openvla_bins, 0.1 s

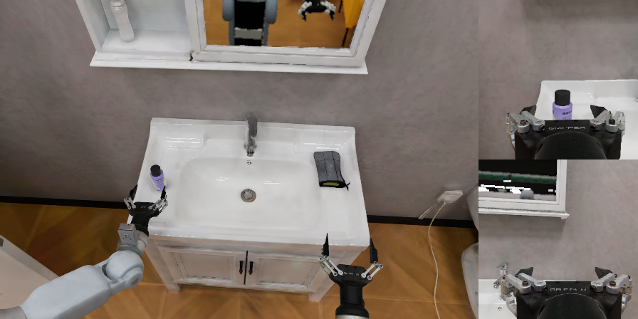R 270 188 858, 12 -84 53, 99 8 -10, 101. L -290 87 1138, 6 -72 70, 100 5 -4, 90. Camera 1051, 0 -57 -82

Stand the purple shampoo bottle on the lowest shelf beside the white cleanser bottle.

128 128 128 128 128 128 255 128 133 132 129 128 128 230
